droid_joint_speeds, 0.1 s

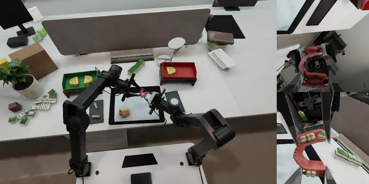R joints 23 91 27 60 -25 -27, 351 -78 149, 67 74 -8, 69 -59 41, 33. L joints -27 120 105 -52 60 -72, 354 -39 189, -22 -87 -45, 63 -47 61, 36. Camera -86 -1 887, 53 -3 -84, -9 -100 -2

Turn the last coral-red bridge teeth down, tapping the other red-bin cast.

[-0.01, -0.04, 0.01, -0.08, -0.02, 0.00, 0.40, 0.00, 0.00, 0.00, -0.01, 0.00, 0.00, 0.64]
